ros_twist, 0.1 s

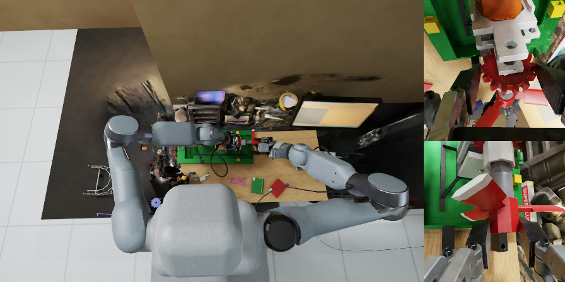R 411 -263 271, 45 49 -75, 87 -4 49, 28. L 411 -170 277, 11 -58 -81, 99 -3 15, 54. Camera 60 -28 1460, 29 0 -96, -3 -100 -1

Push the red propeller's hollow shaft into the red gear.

right_twist: {linear: {x: -0.001, y: 0.021, z: 0.002}, angular: {x: 0.00, y: 0.00, z: 0.00}}
right_gripper: {position: 0.014}
left_twist: {linear: {x: 0.000, y: 0.000, z: 0.000}, angular: {x: 0.00, y: 0.00, z: 0.00}}
left_gripper: {position: 0.050}
